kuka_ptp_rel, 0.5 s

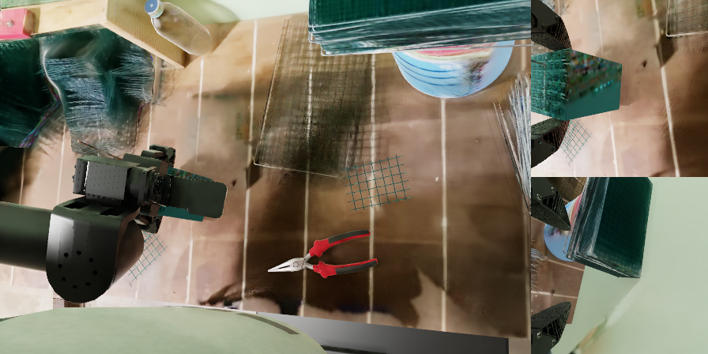R joints 20 -7 -28 -154 18 71 61, 367 -331 294, 77 23 -59, 27 -96 -2, 92. L joints -48 49 -113 -126 -77 89 -103, 232 268 94, 4 34 -94, -99 16 1, 80. Camera 156 -210 805, 13 38 -92, 5 -93 -38

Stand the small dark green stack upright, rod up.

L: PTP_REL {A1 0.74, A2 1.66, A3 -0.10, A4 0.31, A5 -2.71, A6 -7.59, A7 2.03}
L: GRIP(64.7)
